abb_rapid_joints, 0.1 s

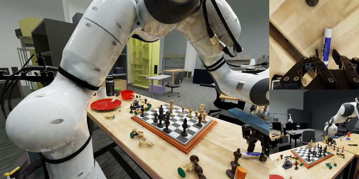R joints -24 33 -10 -102 10 134 1, 555 -358 13, 0 0 -100, 64 77 0, 41. Camera -39 -310 370, 64 73 -25, 75 -66 0
MoveAbsJ [-24.5,32.6,-9.5,-101.5,9.6,134.1,0.7], vmax, fine, tool0;
g_MoveTo 40.8;

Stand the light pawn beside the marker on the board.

MoveAbsJ [-24.4,31.2,-9.8,-101.5,9.2,132.6,0.9], vmax, fine, tool0;
g_MoveTo 40.3;
